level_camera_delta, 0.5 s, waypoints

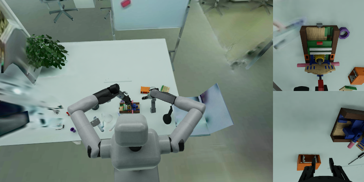R 82 1239 663, -26 91 34, -96 -19 -21, 32. L -53 1215 611, 51 86 0, -3 2 100, 13. Camera 1345, 0 86 52, 100 0 0

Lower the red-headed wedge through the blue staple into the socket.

R500500500500500500501 L515498501500501518487
